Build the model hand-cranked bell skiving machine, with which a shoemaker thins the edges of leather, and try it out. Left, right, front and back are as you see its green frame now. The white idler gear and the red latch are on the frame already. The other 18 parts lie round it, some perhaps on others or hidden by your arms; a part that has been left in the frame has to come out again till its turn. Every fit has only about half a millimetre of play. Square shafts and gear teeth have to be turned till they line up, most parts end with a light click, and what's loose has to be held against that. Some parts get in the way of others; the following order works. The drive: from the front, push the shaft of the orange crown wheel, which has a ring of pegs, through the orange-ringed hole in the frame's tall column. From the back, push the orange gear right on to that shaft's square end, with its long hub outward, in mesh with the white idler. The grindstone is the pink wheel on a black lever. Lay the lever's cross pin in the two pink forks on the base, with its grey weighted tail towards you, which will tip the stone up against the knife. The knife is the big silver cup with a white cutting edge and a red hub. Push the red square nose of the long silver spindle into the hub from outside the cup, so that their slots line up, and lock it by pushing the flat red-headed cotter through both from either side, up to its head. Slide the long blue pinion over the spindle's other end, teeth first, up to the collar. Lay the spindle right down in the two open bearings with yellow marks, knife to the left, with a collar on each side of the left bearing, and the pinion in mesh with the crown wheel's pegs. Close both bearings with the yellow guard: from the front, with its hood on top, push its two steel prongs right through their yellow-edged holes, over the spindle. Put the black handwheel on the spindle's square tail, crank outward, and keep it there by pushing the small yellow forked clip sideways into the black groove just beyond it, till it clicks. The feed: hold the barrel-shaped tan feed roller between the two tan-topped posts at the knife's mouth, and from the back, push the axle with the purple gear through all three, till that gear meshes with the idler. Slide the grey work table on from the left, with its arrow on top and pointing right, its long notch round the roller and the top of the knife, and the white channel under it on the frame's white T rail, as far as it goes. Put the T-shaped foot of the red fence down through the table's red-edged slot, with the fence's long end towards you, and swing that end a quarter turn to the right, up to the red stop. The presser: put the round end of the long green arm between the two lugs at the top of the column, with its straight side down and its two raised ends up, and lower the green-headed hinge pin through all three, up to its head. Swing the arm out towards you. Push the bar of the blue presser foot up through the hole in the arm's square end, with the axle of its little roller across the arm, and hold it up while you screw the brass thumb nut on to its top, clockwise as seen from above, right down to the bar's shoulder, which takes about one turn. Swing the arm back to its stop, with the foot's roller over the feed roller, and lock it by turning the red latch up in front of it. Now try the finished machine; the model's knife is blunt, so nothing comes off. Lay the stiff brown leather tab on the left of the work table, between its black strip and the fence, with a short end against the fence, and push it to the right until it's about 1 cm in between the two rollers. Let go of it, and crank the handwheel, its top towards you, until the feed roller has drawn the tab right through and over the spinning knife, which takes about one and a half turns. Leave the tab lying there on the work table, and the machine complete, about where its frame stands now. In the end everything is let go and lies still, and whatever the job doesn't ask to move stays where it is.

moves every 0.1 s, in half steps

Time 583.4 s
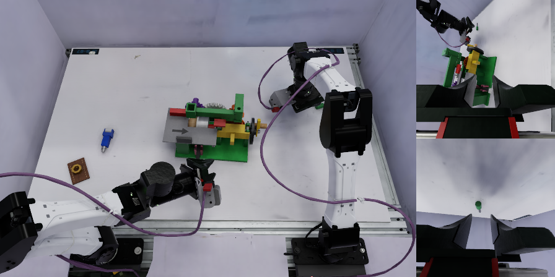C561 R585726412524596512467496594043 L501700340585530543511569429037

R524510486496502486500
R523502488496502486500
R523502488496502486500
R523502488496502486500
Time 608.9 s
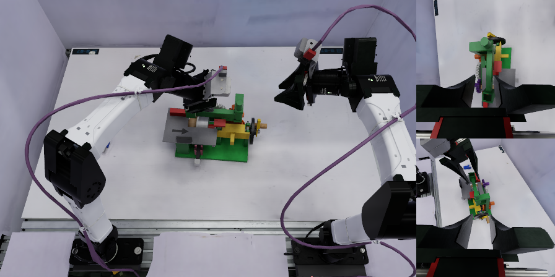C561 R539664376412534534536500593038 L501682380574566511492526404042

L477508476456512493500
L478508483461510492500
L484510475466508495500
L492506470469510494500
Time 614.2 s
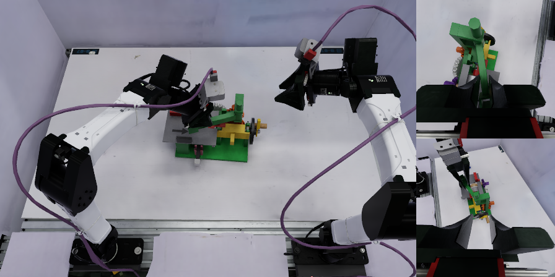C561 R540664376413534534537500593038 L500693372577562512515500401020

L512494500502450497500
L512494500502450497500
L512494500502448497500
L512496502502448497500
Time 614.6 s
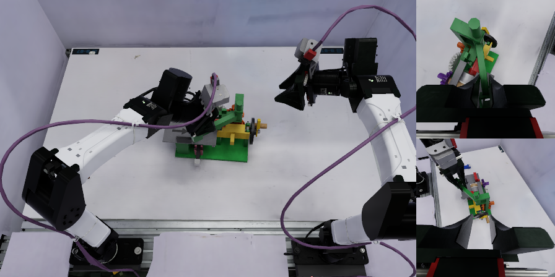C561 R540664376413534534537500593038 L502693368573562528536500407020

L512496502502448497500
L511496504502448497500
L511496504502446497500
L511494504502446497500
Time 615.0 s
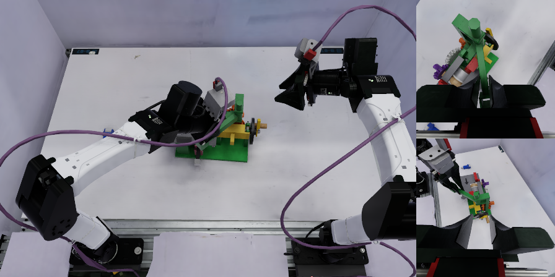C561 R540664376413534534537500593038 L504693365566562543554500416020

L511496504502444497500
L511496504502444497500
L508496511504454497500
L503496515504464497500
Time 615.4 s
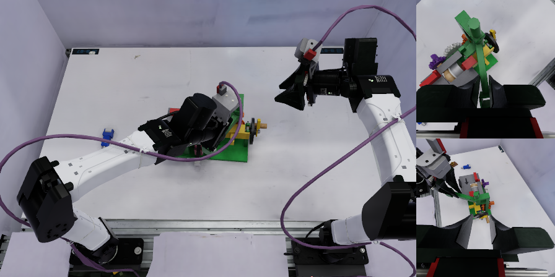C561 R540664376413534534537500593038 L507692363556562555570500429020

L497496521504476497500
L498498520503484499500
L499498518504488500500
L500498516504492500500
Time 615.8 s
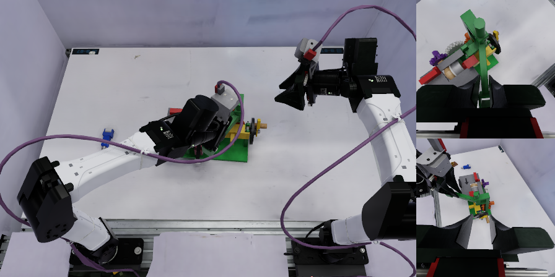C561 R540664376413534534537500593038 L506692363553562558574499433020

L500498516504494500500
L503498515
L504498514
L505498512503498499514
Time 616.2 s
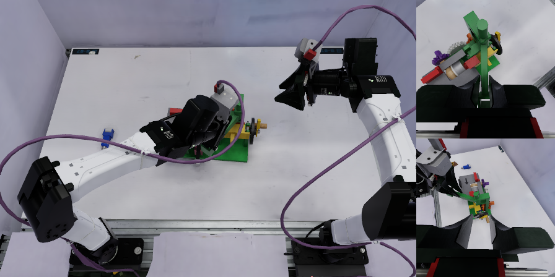C561 R540664376413534534537500593038 L506692364552561560576500435021

L504500509502498501514
L503498506500500500511
L503496504
L503492502
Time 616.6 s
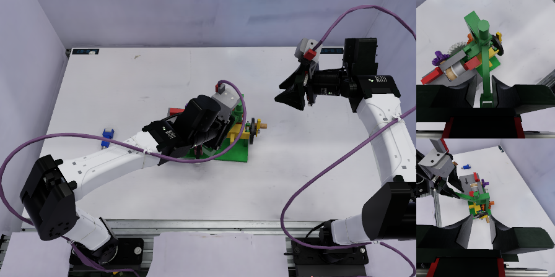C561 R540664376413534534537500593038 L506693365551561560576501435033

L503492499
L498482492
L491470483
L484458475
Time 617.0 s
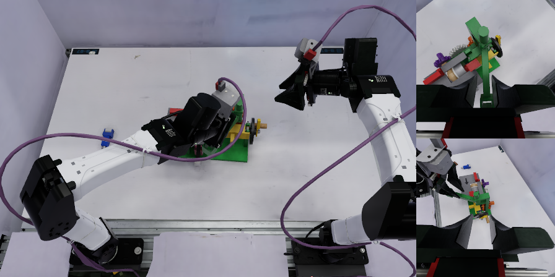C561 R540664376413534534537500593038 L507690365551561561576500435033

L474448469
L475456470
L480470475
L487492479
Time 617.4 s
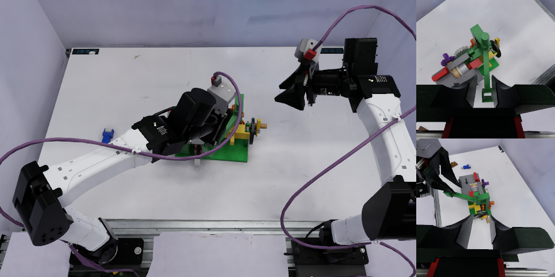C561 R540664376413534534537500593038 L505684364552559561576500435033

L489504482
L491504483
L493504484
L493500487
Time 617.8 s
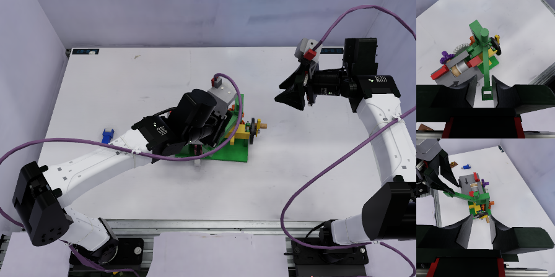C561 R540664376413534534537500593038 L504685363551561560576500435033

L494498490
L494496494
L497498498
hold
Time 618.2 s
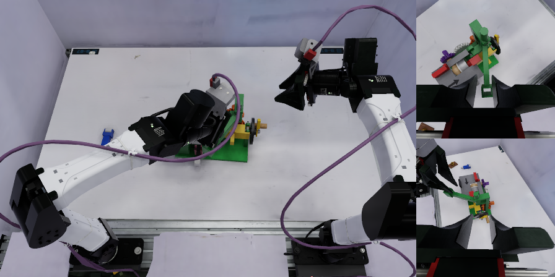C561 R540664376413534534537500593038 L504683362552561560576500435033

L500508500
L500508500
L500508500
L500508500
L500508500
L500508500
L500508500
L500508500
L500506500
L502504501
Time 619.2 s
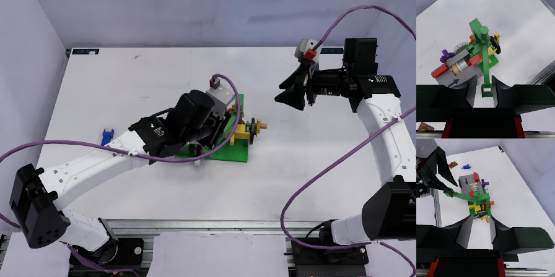C561 R540664376413534534537500593038 L503684362552561560576500435033

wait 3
L486500513499492502500
L472500526497486501500
L447498541495476502500
L427496553492468502500
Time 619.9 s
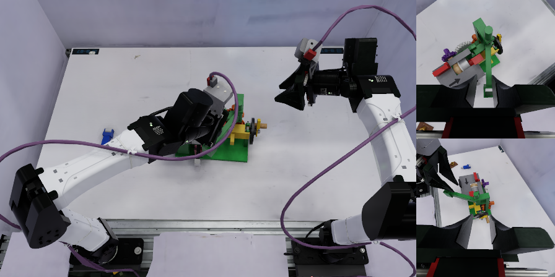C561 R540664376413534534537500593038 L501684364549562561579499438033

L420492553491466504500
L417486550489464503500
L416476547490464501500
L419476546491464500500
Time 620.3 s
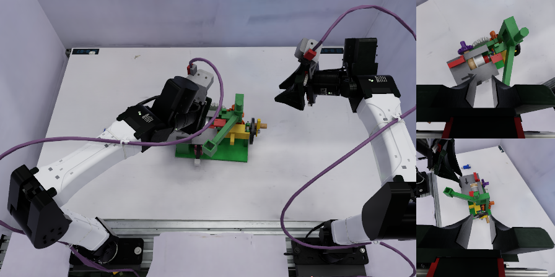C561 R540664376413534534537500593038 L489684371538566565588497452033

L410480541490462501506
L408484538490462501506
L413486532490464501505
L407484530490462501500
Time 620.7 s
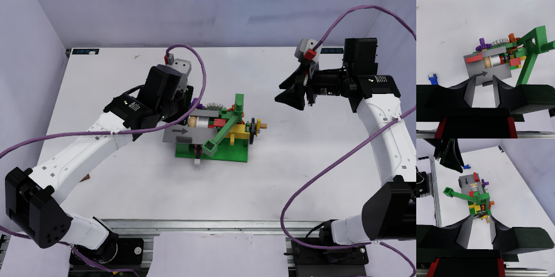C561 R540664376413534534537500593038 L477683377526569568595495469039

L405484527490460501500
L411484524492464502500
L406488521492462502507
L403492517490460501507
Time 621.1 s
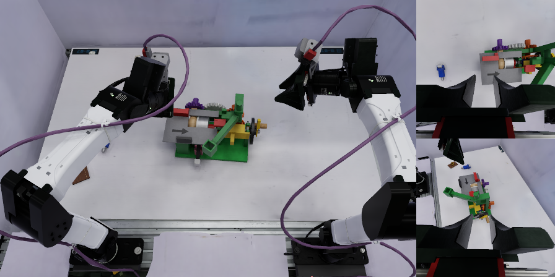C561 R540664376413534534537500593038 L464683381514572568599495486043

L410492514490464501505
L405494511491462500500
L404498508491460500500
L413498504493464501500
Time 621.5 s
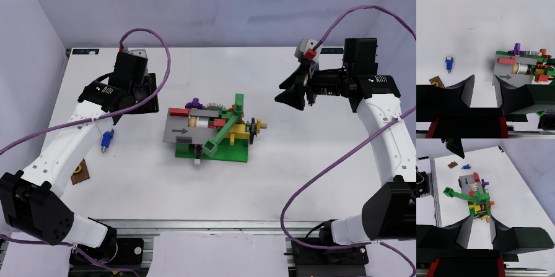C561 R540664376413534534537500593038 L451684383502575566600494504045

L408504501493462501506
L408510497493462501506
L412512494493464501505
L408524488490462501500
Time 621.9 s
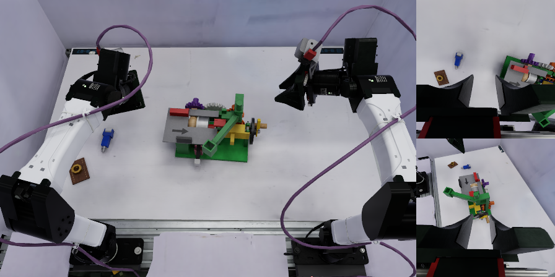C561 R540664376413534534537500593038 L439685384492577564597493521051

L408534480488460500500
L412536478488462500500
L409540474488462500506
L411540471490462501506
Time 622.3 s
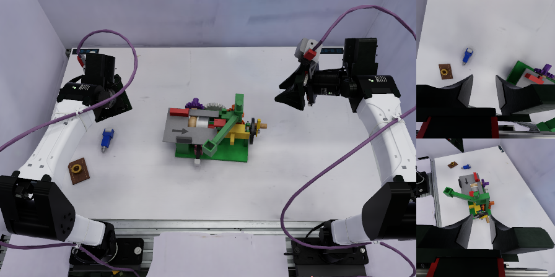C561 R540664376413534534537500593038 L427692382482580557592493538054

L415540471490464501505
L416540469495462502500
L418536470497460501500
L418536470497462501500
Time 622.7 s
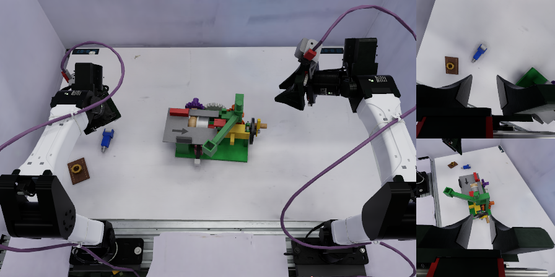C561 R540664376413534534537500593038 L416701377474584547584496554057

L420534467499460502500
L420532467502460501500
L425536462501462503500
L425536458501462503500
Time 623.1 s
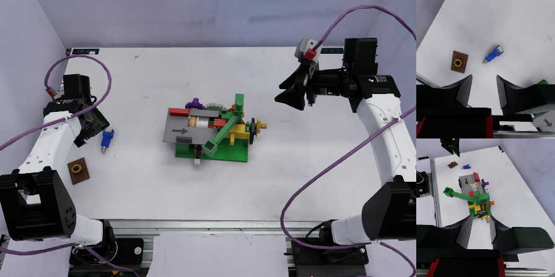C561 R540664376413534534537500593038 L405709371467586539573498568057

L427534454501462503500
L430532454501462503500
L435530452503464504500
L444524457503466504500
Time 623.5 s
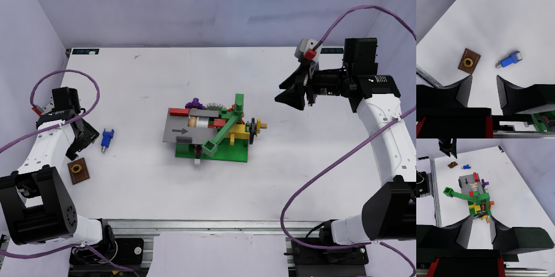C561 R540664376413534534537500593038 L396717364462587530561499580057

L453520462503472504500
L458512469503476504500
L463508472503480504500
L472502477503484504500
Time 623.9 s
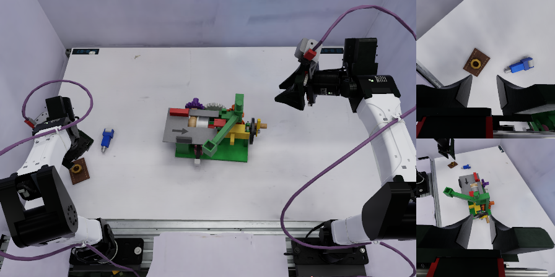C561 R540664376413534534537500593038 L392721360460588526552499585057

L475498479502486505500
L478498483502486505500
L477498480502486505500
L476500477500486504500
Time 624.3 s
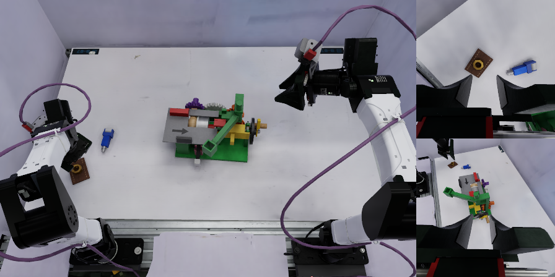C561 R540664376413534534537500593038 L391722358459588524549499587057

L475502475500486504500
L476500477500488504500
L480496482500490504500
L483492486500492504500
